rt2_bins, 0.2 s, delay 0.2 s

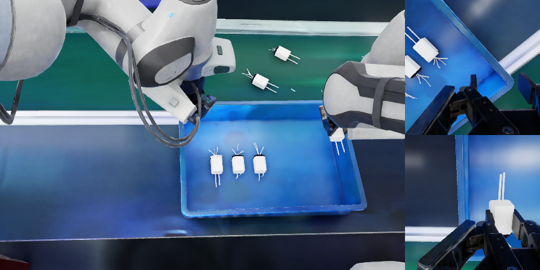R 371 -350 140, 0 0 -100, -3 100 0, 27. L 433 -6 133, 0 2 -100, 64 77 2, 56. Camera 0 7 857, 45 -6 -89, -3 -100 5

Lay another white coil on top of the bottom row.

0 123 143 127 128 128 128 254 144 143 128 129 127 90 95
